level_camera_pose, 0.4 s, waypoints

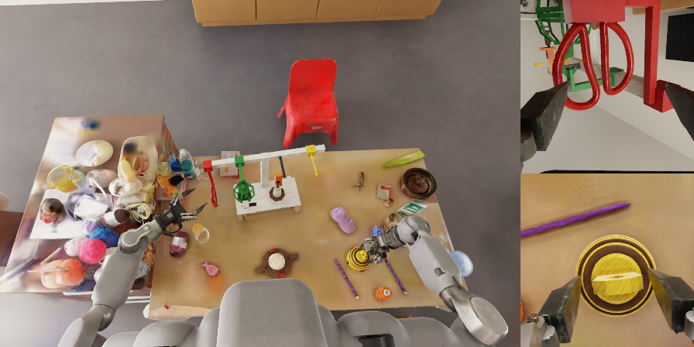R 434 1349 299, -32 94 -10, -27 1 96, 61. L -250 1140 488, 75 9 65, -65 -7 76, 79. Camera 1451, -1 89 46, 100 1 0
R609837325468594490473501596061 L437785372575509565435493576079

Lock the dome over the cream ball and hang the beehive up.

R608837325467594490473500596060 L437784371574509567434493575080
